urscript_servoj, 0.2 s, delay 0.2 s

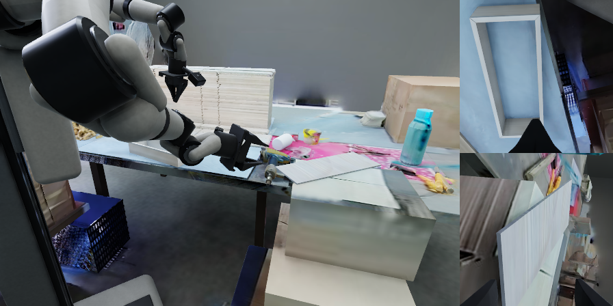R joints -8 70 -54 -133 -27 54 19, 423 -241 181, 93 -12 -36, 36 -4 93, 45. L joints -73 45 -74 -117 42 88 -32, 349 145 261, -8 16 -98, -91 -41 1, 0. Camera 31 -720 440, 49 78 -39, 85 -53 0
servoj([-0.1473, 1.2237, -0.9346, -2.3224, -0.4725, 0.9483, 0.3339]) # right
rq_move(129) # right
servoj([-1.2673, 0.7785, -1.2888, -2.0431, 0.7286, 1.5414, -0.5632]) # left
rq_move(255) # left

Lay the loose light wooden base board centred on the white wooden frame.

servoj([0.2515, 1.0334, -0.5432, -2.2071, -0.8063, 0.7778, 0.3391]) # right
rq_move(127) # right
